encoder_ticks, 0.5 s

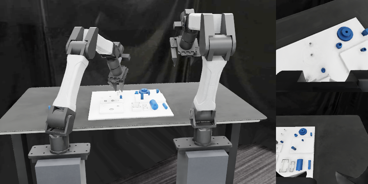R joints -1 72 71 -42 1 0, 333 -256 227, 73 -2 -68, -2 -100 1, 73. L joints -24 128 105 -31 0 0, 493 33 63, 53 -24 -81, -41 -91 0, 32. Camera -843 66 496, 94 -9 -32, -10 -100 0
2037,2868,2853,1572,2056,2048,73,1777,3504,3243,1692,2050,2053,32

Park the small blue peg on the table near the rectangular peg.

2037,2868,2853,1572,2056,2048,73,1773,3525,3267,1685,2050,2050,32
